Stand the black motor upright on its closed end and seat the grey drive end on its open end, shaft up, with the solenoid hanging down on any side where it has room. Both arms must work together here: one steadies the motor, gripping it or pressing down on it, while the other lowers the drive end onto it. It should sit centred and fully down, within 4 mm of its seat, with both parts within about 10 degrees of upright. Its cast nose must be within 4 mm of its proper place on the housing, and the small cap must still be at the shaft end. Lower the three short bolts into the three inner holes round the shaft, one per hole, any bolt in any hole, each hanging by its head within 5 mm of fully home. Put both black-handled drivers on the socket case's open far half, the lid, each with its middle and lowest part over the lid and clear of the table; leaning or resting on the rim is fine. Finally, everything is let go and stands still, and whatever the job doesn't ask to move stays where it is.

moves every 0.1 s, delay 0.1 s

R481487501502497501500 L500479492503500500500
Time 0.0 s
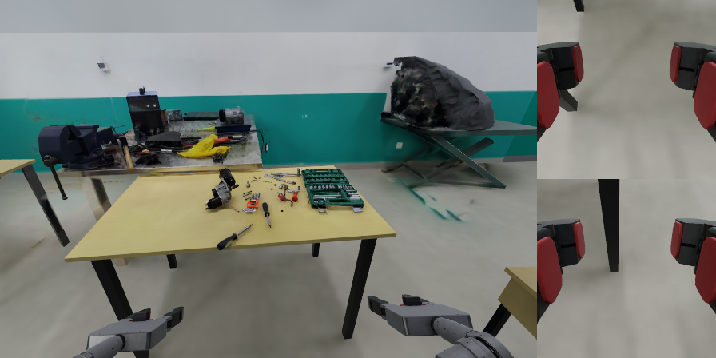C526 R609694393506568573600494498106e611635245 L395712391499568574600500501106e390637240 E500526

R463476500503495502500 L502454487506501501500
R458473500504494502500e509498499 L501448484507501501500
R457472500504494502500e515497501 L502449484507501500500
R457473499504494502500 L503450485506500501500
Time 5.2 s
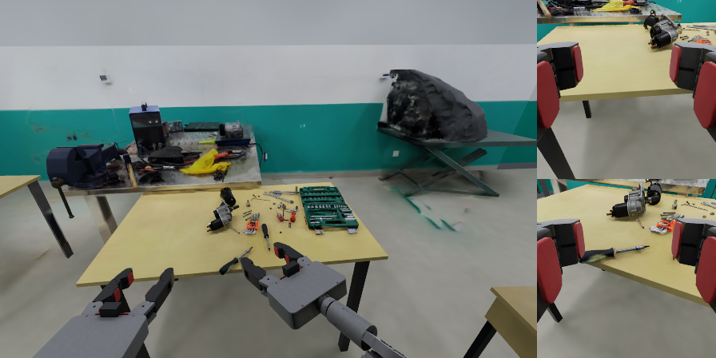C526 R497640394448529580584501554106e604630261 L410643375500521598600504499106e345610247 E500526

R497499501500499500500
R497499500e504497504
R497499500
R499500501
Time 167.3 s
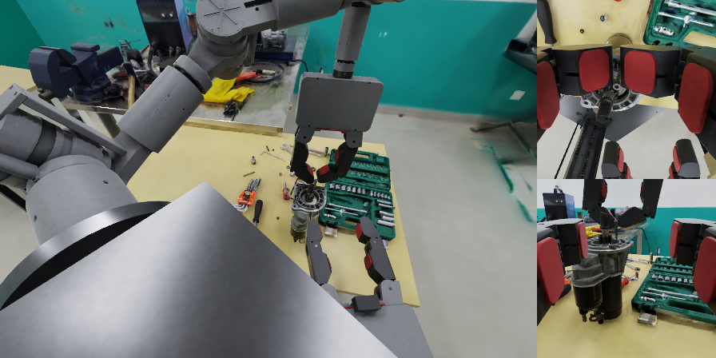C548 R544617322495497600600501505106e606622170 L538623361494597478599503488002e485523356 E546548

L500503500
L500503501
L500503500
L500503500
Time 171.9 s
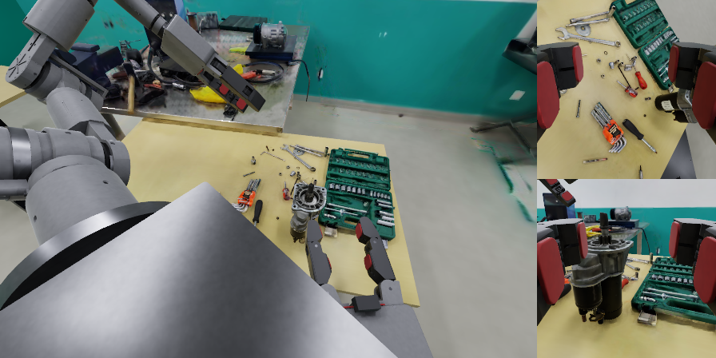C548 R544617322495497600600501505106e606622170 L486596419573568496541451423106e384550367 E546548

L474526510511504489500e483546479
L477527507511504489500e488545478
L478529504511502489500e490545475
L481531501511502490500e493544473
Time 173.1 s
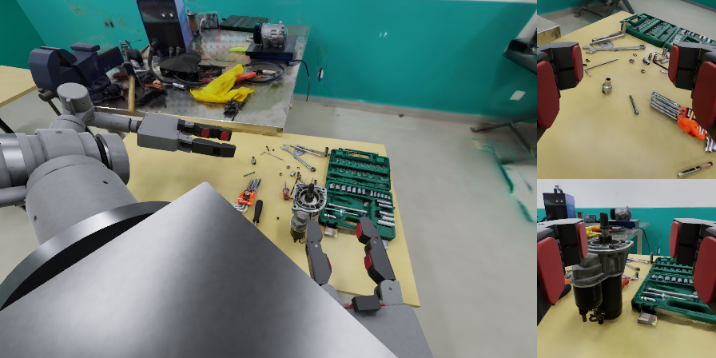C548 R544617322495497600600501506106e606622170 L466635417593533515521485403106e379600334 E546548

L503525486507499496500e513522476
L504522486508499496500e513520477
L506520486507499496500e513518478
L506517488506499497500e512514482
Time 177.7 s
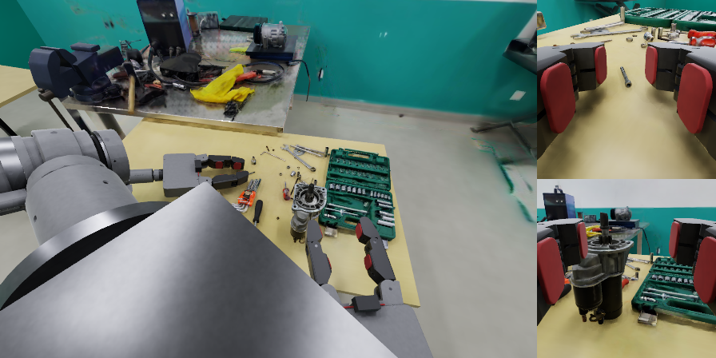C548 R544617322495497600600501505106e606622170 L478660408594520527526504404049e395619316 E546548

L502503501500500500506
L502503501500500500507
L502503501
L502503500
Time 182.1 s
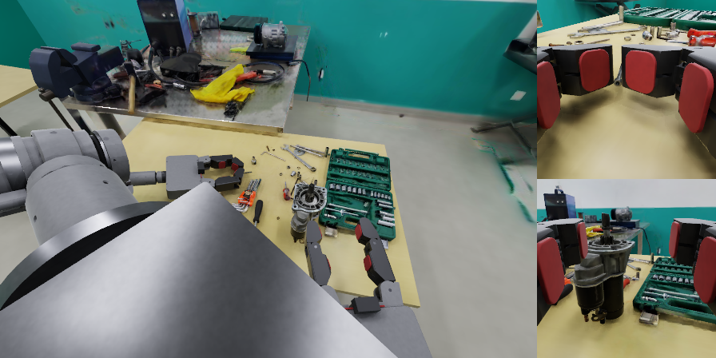C548 R543617321494497600600502506106e605622169 L480660407594520527527504404002e397619315 E546548

R499500498 L500486500502503503499
R499499498 L500486500503503503499
R499500498 L500486500503503503499
R499500498 L500486500502503503499
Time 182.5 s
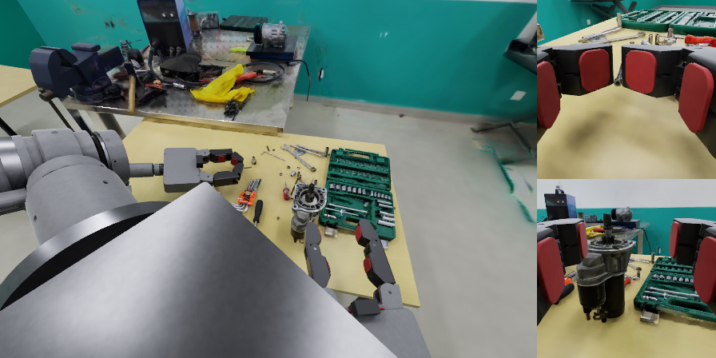C548 R543617320494497600600502506106e605622168 L480654408594522525523508403002e394618316 E546548

R499500497 L500486500502503504499
R499500497 L500486500503503504499
R499500498 L500486500503503503499
R499499498 L500486500502503503499
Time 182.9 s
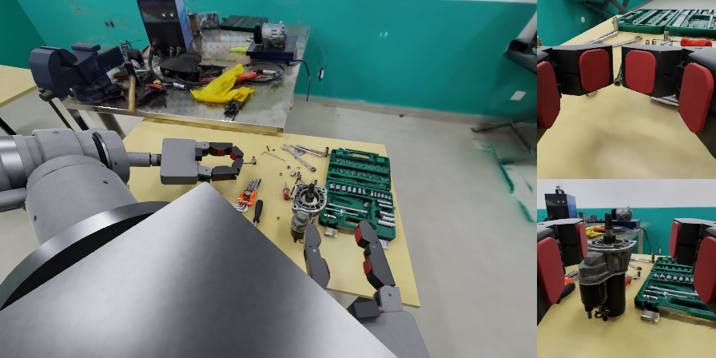C548 R543617319494497600600502506106e605622168 L480648408594526521519513403002e391616317 E546548

R499500498 L500486499502503503499
R499500498 L500486499502503503499
L501486499502503503499
R499500498 L501485500503503503499
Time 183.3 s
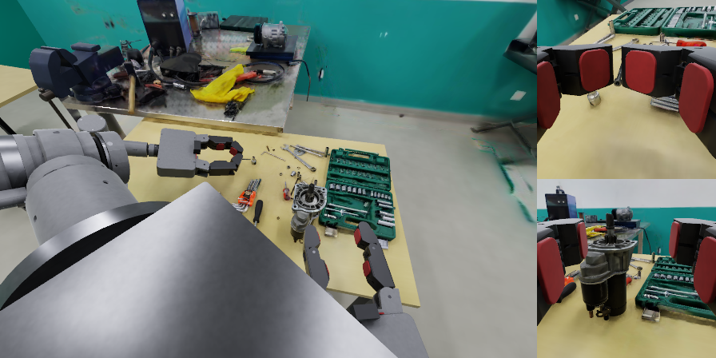C548 R542617318494497600600502506106e605622167 L480643408594530518514516402002e388614320 E546548

L500490500502502502499
L500490500502502502499
R500500499 L500487499502503503499
R499500498 L500486499502503503499
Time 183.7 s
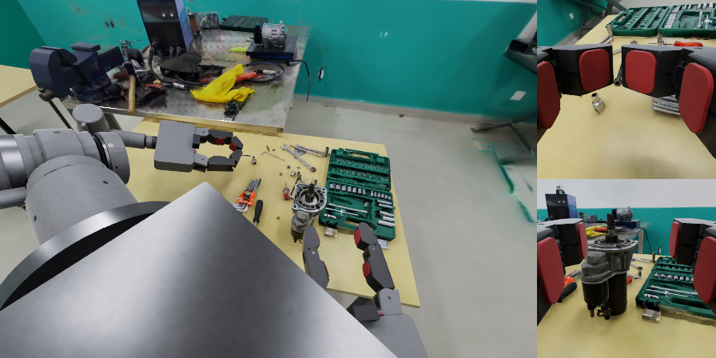C548 R542617317494497600600502506106e605622167 L479638408593533516509520402002e386611323 E546548

R499500498 L501485500502503503499
R499500498 L501486500502503503499
R499500498e497502494 L500486499503503503499
R499500497e496502493 L500485499503503503499
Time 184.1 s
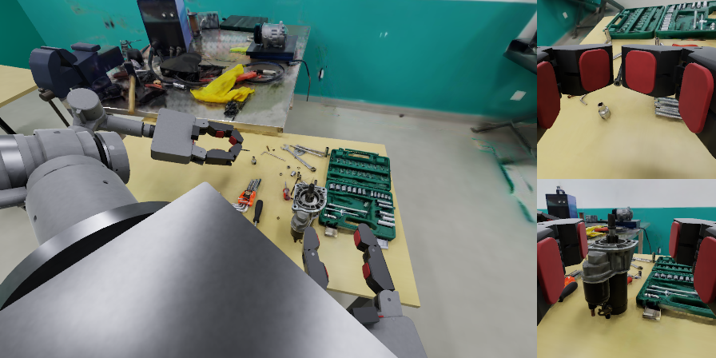C548 R541617317494497600600502506106e604622166 L480632408592537513504524403002e384608327 E546548

R499500498 L500490499502502502499
R499500499 L501491500501502502499
R499500498 L501487500502503503499
R499500498 L500485499503503503499
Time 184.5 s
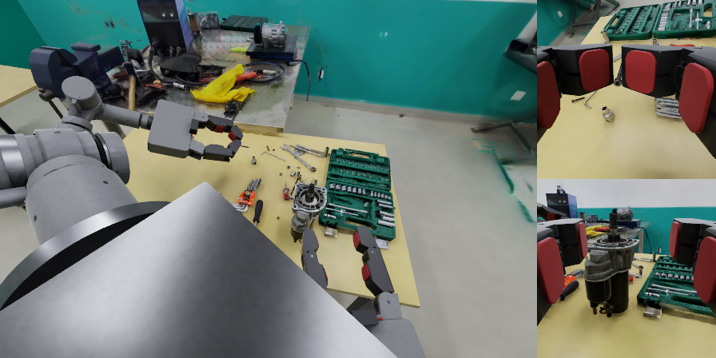C548 R541617316494497600600502506106e603623165 L479627408591541511500526404002e382604331 E546548

R499500498 L500485499502503503499
R499500498 L501486499502503503499
R499500498 L501486500503503503499
R499500498 L500486500502503503499
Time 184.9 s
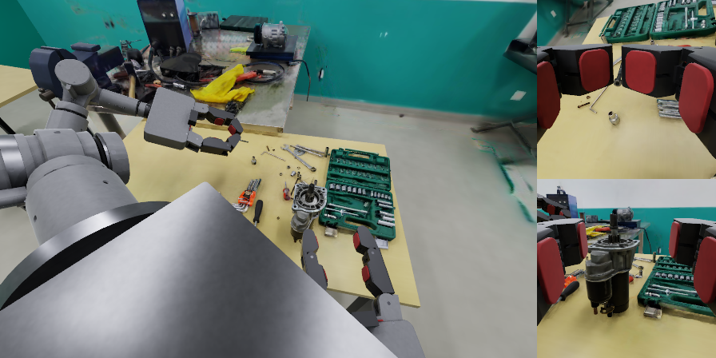C548 R541617315494497600600502506106e603623164 L479621408589544509494530405002e380600336 E546548

L500490499501502502499
R500500498 L501490499502502502499
R499500498 L501487499502503503499
R499500498 L500486499503503503499
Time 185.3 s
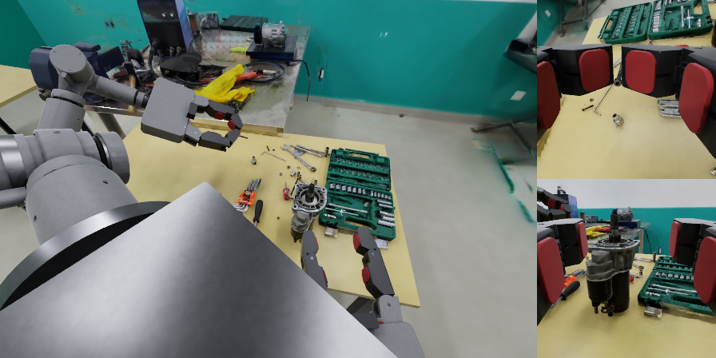C548 R540617314494497600600502506106e603623164 L479616408588548507490532406002e379596340 E546548

R499500498 L500486499503503503499
R499500498 L501486499502503503499
R499500498 L501485499502503503499
R499500498e496501493 L500486500503503503499
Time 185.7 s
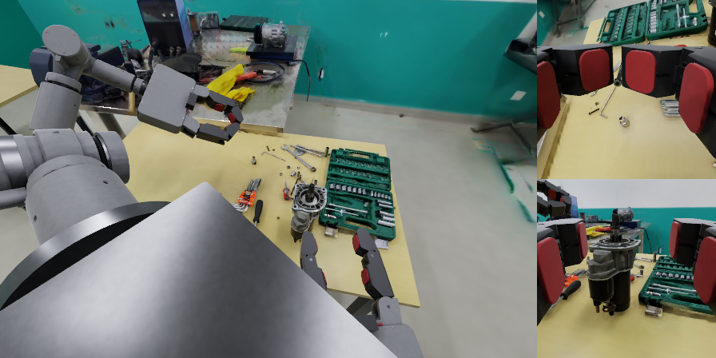C548 R540617314494497600600502506106e603623163 L479610408586551505484535408002e378590345 E546548

Re496501493 L500490500502502502499
R499500498 L500490499501502502499
R499500498 L501488499502503503499
R499500498 L501486499503503504499
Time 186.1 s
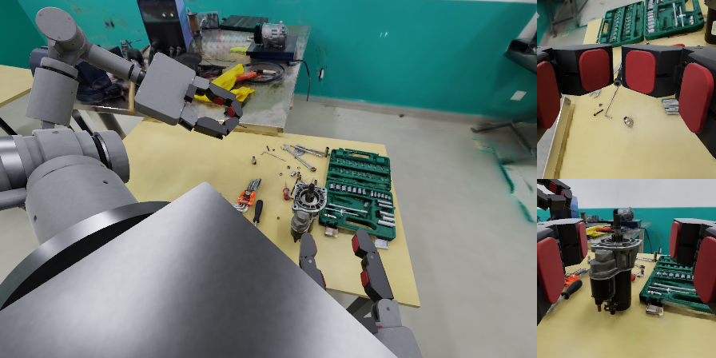C548 R539617313494497600600502506106e602623161 L479605408584555503479537409002e378585350 E546548

R499500498 L500486499502503503499
R499500498 L500486499502503503499
R499500498 L501486499503503503499
R499500498 L501487499502503503499
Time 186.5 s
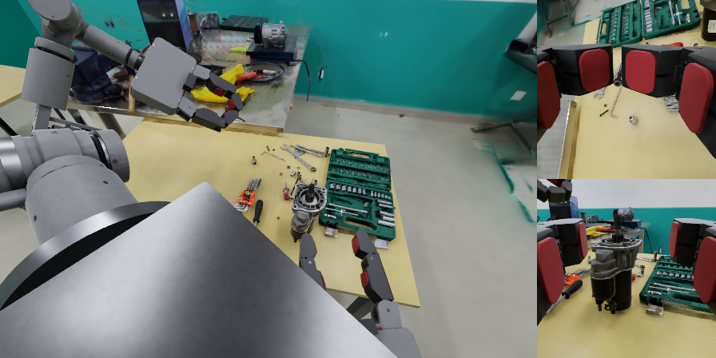C548 R539616312494497600600502506106e601624161 L479599408581558502474539412002e378578355 E546548

L500490499501502502499
R500500499 L500491499502502502499
R500500498 L500491499502502502499
L501491499501502502499
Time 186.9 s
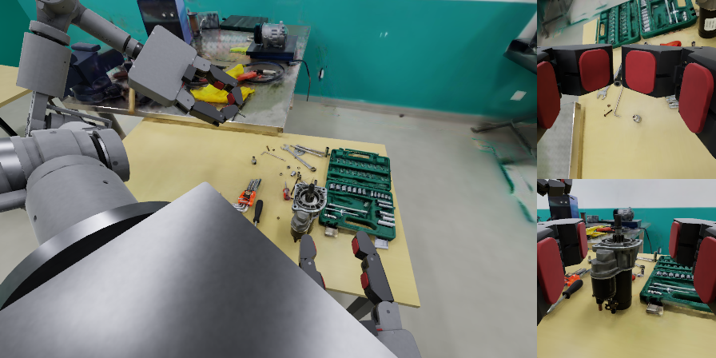C548 R539616312494497600600502506106e601624160 L479595408579561501470541414002e378572358 E546548

R499500499 L501492499501502502499
Re496501494 L500493500
R499500499e496501494 L500494499501501501499
L500494499502501502499
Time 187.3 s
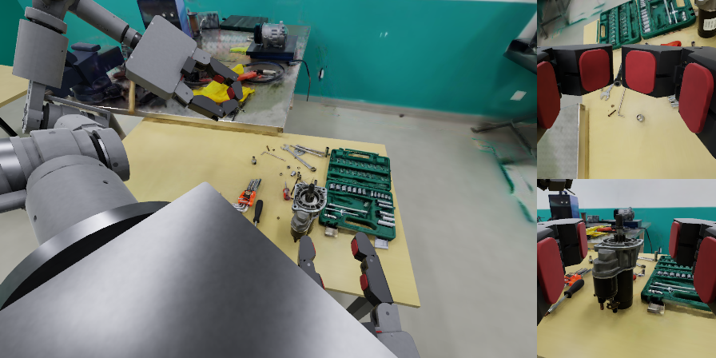C548 R538616311494497600600502506106e601624159 L479591408578563500467541415002e379568360 E546548

R500500499 L501495499
L501496499501501501499
R500500499 L500496500
L500496499500502501499
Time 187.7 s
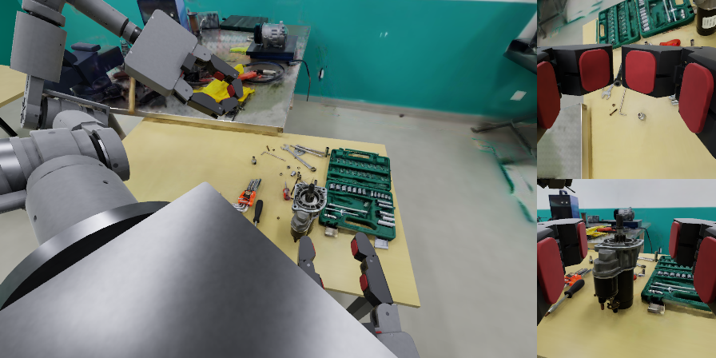C548 R538616311494497600600502506106e600624159 L479589408577564501465542416002e379565361 E546548

R500500499 L500496499
L501496499501501501499
R499500499 L500497499
L500496500501501501499
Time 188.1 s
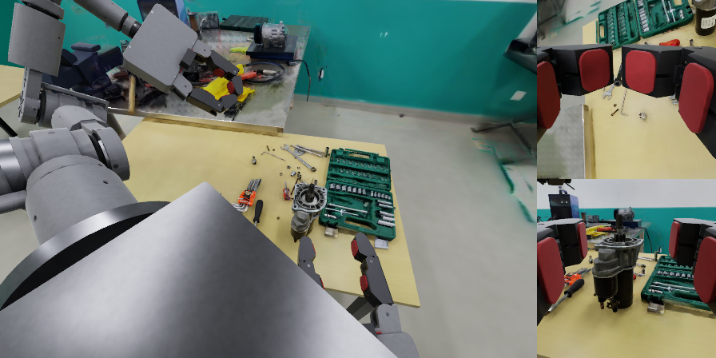C548 R538617311494497600600502506106e600624158 L479587408576565500464542417002e380563362 E546548

L500496499
L501496499
R500500499e496501494 L501497499500501501499
Re496501493 L500497499
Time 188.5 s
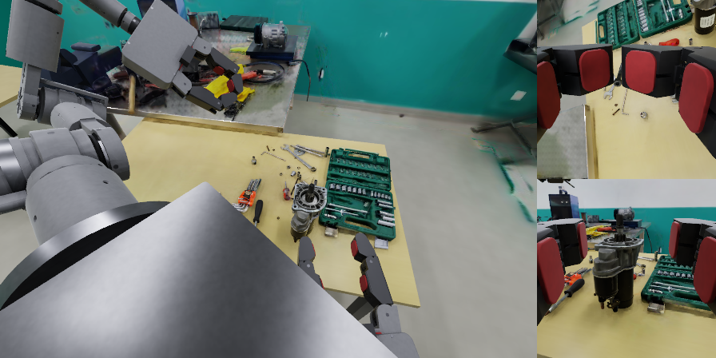C548 R538616310494497600600502506106e600624158 L479586408575566500462542418002e380561363 E546548

R499500499 L500497499501501501499
hold
hold
hold
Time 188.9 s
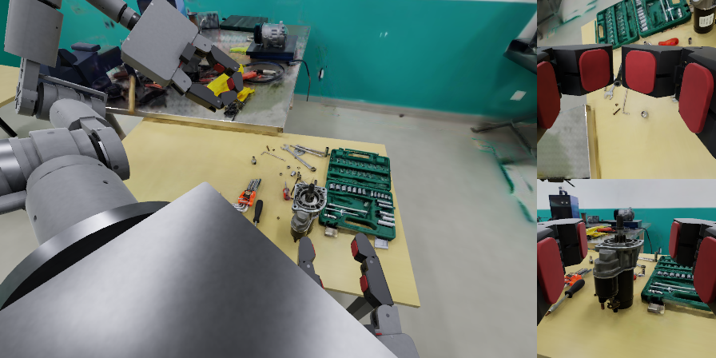C548 R538616310494497600600502506106e599624157 L479585408574567500461543418002e380559363 E546548

hold
L500499500e500498501
L501497501500499502499e502490502
L504494502500499505499e504480505
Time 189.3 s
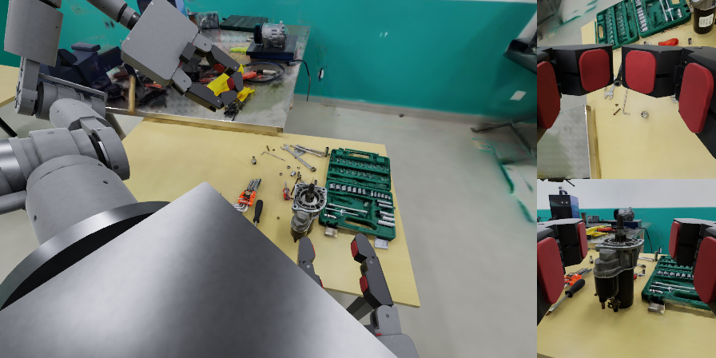C548 R538616310494497600600502506106e599624157 L479584408574567499461542418002e381557364 E546548

L507491502499498507499e508470508
L510488502500498509499e512463509
L516487500500498511499e518456510
L522486497500498512499e525452510
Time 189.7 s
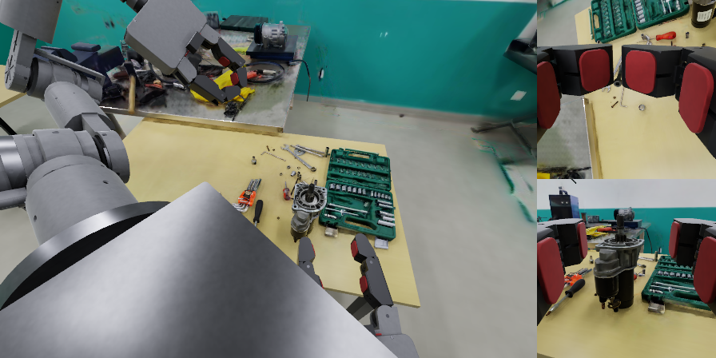C548 R538616310494497600600502506106e599624157 L483581409566576501458537417002e385545367 E546548

L530486493501498512499e532451510
L536492487500499513499e540452509
L542496480500500514499e550452507
L548502473500500514499e557457505
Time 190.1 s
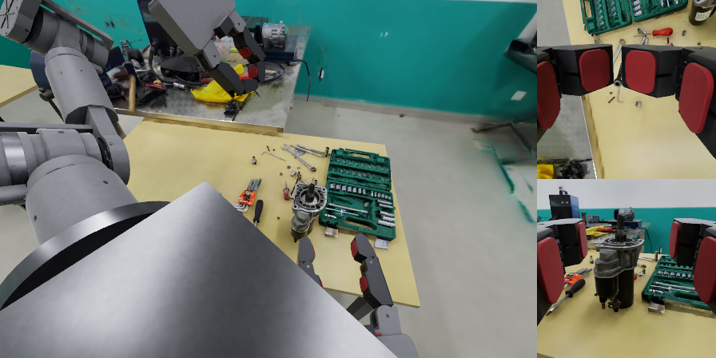C548 R538616310494497600600502506106e599624157 L496576405550586502455529416002e400525371 E546548

L552508466499501513499e562464502
L552515459499502513499e565470498
L551522453499503513499e567478494
L548526448499503512499e566485491
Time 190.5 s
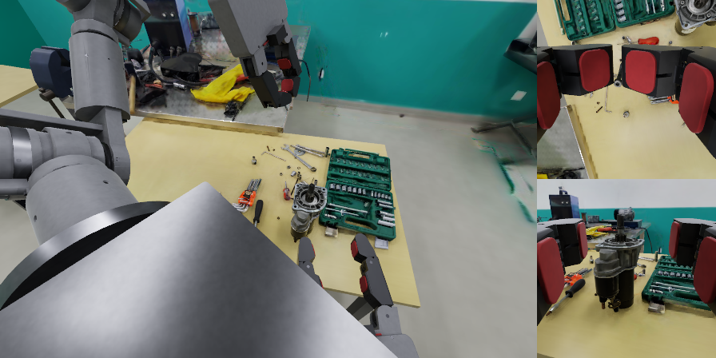C548 R538616310494497600600502506106e599624157 L517580390532595501449518416002e426510371 E546548

L542531444498503511499e562492489
L536533443498503510499e558498487
L529531445498503509499e552501485
L522529450498503508499e544504486
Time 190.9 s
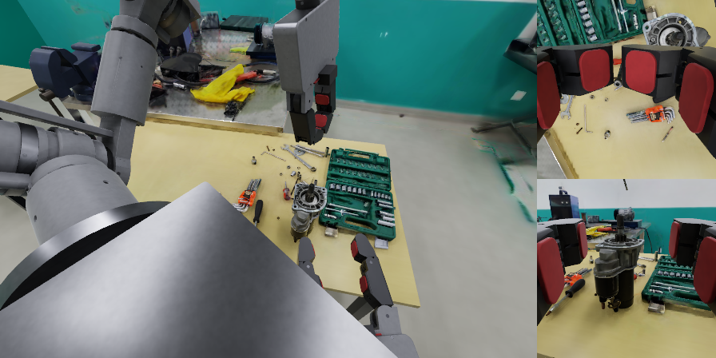C548 R538616310494497600600502506106e599624157 L534592367517598497444507418002e451506367 E546548

L516524458498503506499e534505488
L510518468499502504499e524504490
L505511481e514503494
L503505492e506502498
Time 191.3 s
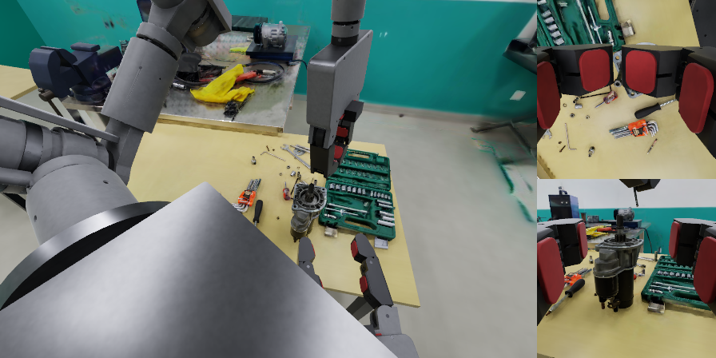C548 R538616310494497600600502506106e599624157 L540601351509599494441501419002e465508362 E546548

L501501498
hold
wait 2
L501508493504504503499e513497489
L499526481516512509499e533488464
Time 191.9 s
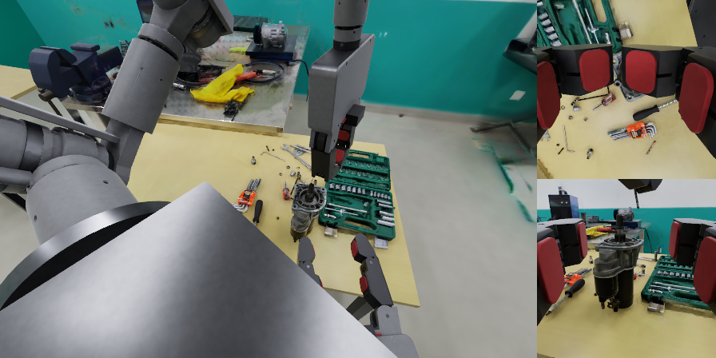C548 R538616310494497600600502506106e599624157 L541602350509600495440501420002e467508360 E546548

L494538475525518512499e544484445
L492531484520515510499e534490452
L497512496509507504499e514496478
L500502499
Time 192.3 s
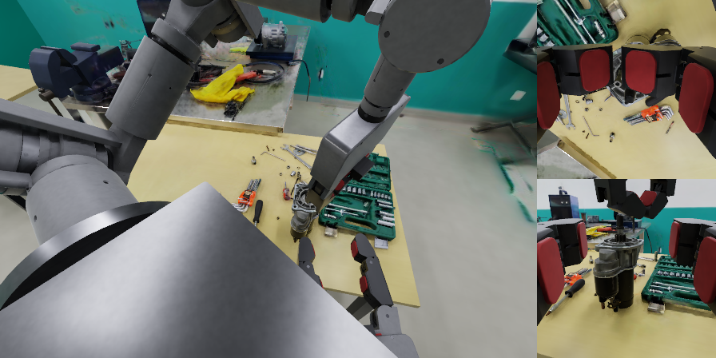C548 R538616310494497600600502506106e599624156 L539615342496598520424511435002e480503344 E546548

hold
hold
hold
L499501499499500501499
L499502498
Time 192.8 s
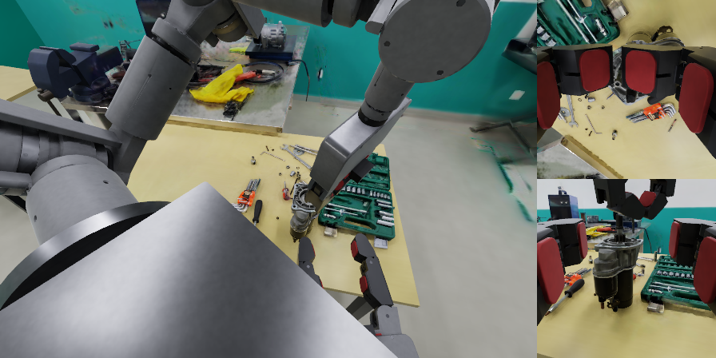C548 R538616310494497600600502506106e599624157 L539615342496598522424511436002e480503343 E546548

L499502497499500501499
L499502497
L498502497499500501499
L498502497499500502499
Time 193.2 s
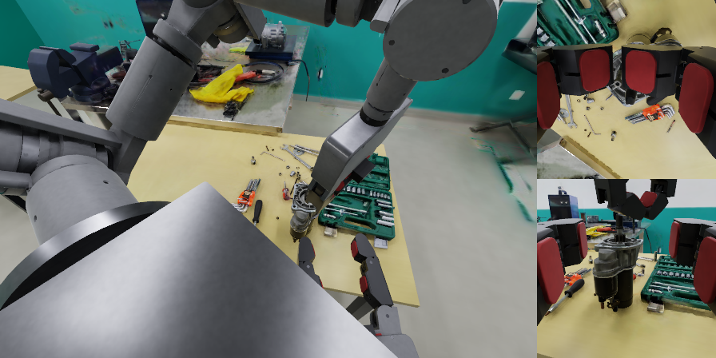C548 R538616310494497600600502506106e599624157 L539615342496598521424510435002e481504343 E546548

L498503497
L498503497499500501499
L499502498498500501499
L499502497
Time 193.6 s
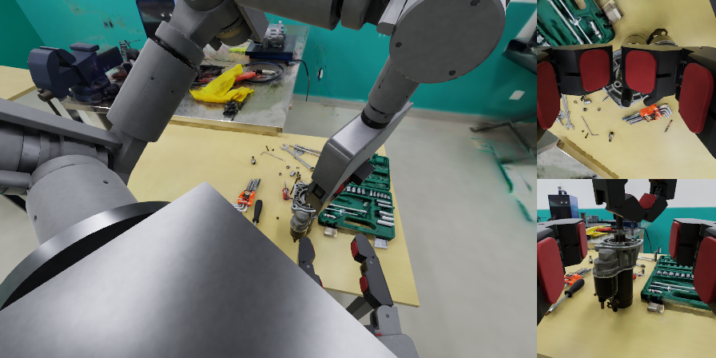C548 R538616310494497600600502506106e599624157 L538616340494598520424508435002e482504343 E546548

L498502497499500501499
L498502498
L499502497499500502499
L498502497
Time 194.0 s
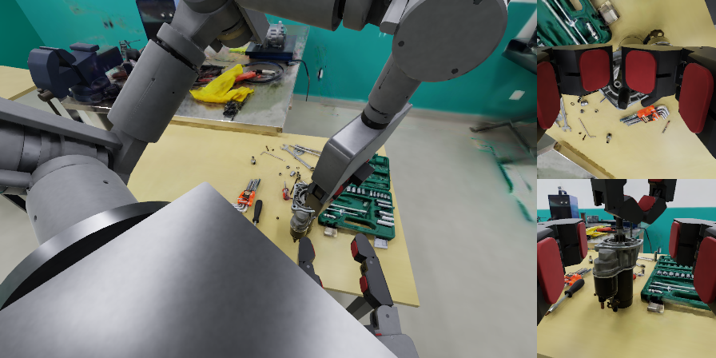C548 R538616310494497600600502506106e599624157 L538616340493598518424506435002e482505343 E546548

L498503497498500501499
L499502498
L499502499
L499503499
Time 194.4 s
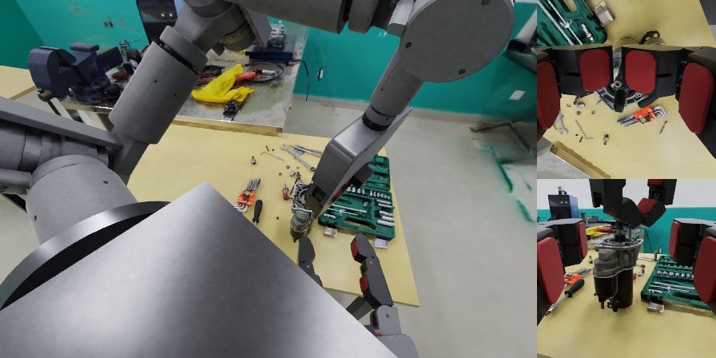C548 R538616310494497600600502506106e599624157 L537617339491598517424504435002e483506343 E546548

L499503499500500501499
L500503499
L500504499
L500503500
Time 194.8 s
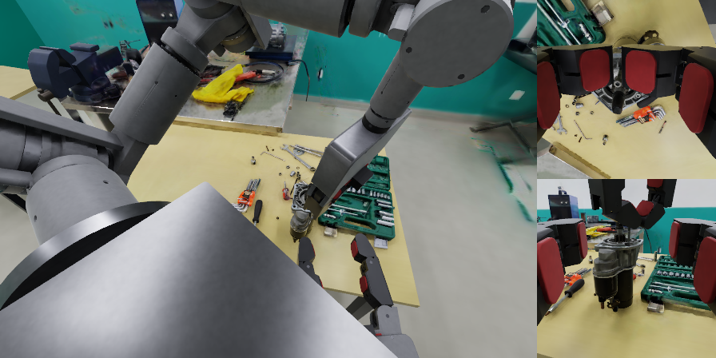C548 R538616310494497600600502506106e599624157 L537618338491598517424504435002e484506343 E546548

L500503500
L500504500
L500503500
L500502500
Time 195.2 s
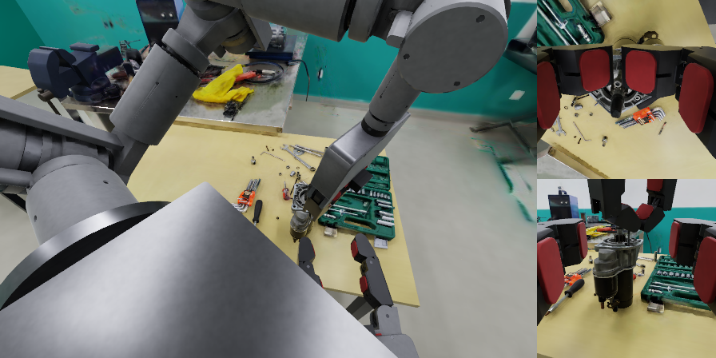C548 R538616310494497600600502506106e599624157 L536620338490598516424503435002e484507343 E546548

L500503500
L500503500
L500503500
L500504499
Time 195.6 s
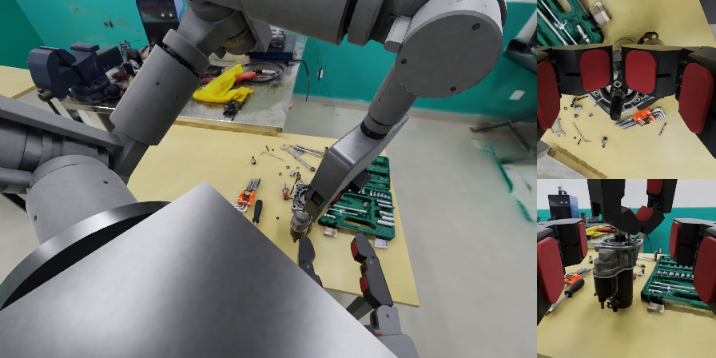C548 R538616310494497600600502506106e599624157 L536621338490598517424503435002e484507343 E546548

L500503499
L500503500
L500504500
L500503500
